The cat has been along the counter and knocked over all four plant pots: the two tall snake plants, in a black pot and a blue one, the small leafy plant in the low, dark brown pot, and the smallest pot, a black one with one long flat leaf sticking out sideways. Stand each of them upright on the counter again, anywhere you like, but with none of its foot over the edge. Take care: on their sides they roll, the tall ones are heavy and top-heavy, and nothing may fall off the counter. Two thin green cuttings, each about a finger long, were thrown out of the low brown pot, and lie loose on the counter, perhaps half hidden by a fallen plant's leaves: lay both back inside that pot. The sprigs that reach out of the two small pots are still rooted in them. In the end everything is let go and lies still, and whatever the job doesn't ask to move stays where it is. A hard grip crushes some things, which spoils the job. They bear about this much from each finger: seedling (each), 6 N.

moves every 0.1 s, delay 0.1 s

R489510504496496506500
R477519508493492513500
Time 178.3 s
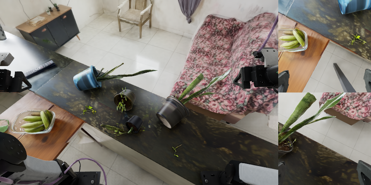C555 R598604329498587549600501502090 L391605322499589546600500503090

R467528512490488519500
R460532512488485522500
R456530511488484523500
R455528510489483524500
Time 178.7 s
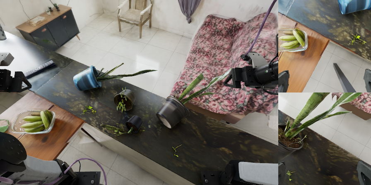C555 R590613333479591537598518510090 L391605322499589546600500503090

R454527509489483525500
R454527509489484525500
R454526509489484526460
R454525509489484526460
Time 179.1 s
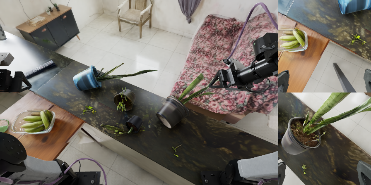C555 R579623337456588520590540520071 L391605322499589546600500503090

R454524508489484526461
R454523508489484526481
R457518508491485525491
R462512507493487524500
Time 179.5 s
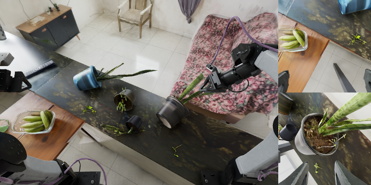C555 R568635340438578501576560524032 L391605322499589546600500503090

R467504506495489521500
R475496502497492516500
R478495499496493514500
R480495498495494513500
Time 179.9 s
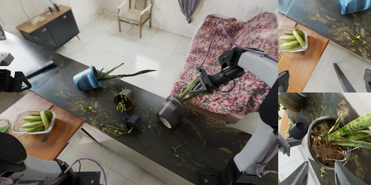C555 R561639343428569493565570528032 L391605322499589546600500503090

R481497498494495513500
R482499497493495512500
R484497496493496511500
R484495497494496510500
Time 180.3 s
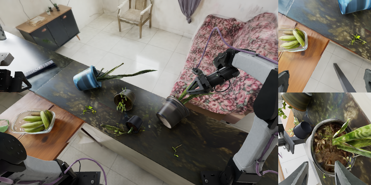C555 R558641344424564488559575529032 L391605322499589546600500503090

R485495496494496510500
R485496496494496510500
R487495495494498509500
R490493495494499508500
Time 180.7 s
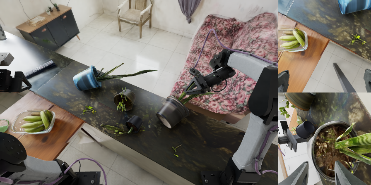C555 R556643345422561484555578529032 L391605322499589546600500503090

R491491494495499507500
R492491494495499506500
R493492495495499505500
R493492495495500505500
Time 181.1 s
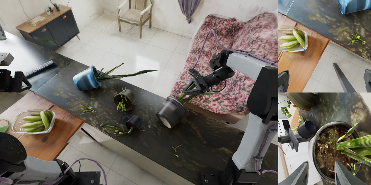C555 R555642345421559483554579529032 L391605322499589546600500503090

R494494495495500505500
R495496495496500503500
R497498497497500502500
R499499499
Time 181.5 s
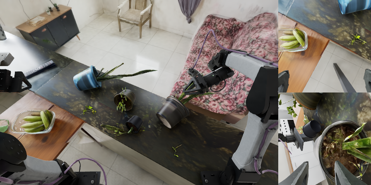C555 R553641343419556481551582526032 L391605322499589546600500503090

hold
hold
hold
hold
